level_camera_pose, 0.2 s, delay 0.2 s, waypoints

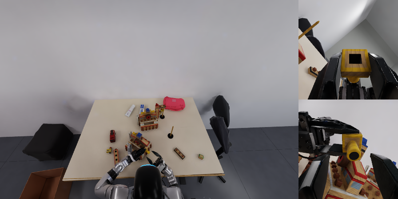R 13 855 291, -76 -42 50, 65 -49 58, 51. L -26 830 323, 83 -37 43, 0 -76 -65, 31. Camera 1004, 0 72 70, 100 -1 0
R503714323424458550565451558051 L493707331583463543500424435031

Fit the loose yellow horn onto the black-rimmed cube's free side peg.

L494708330583463541499425434000
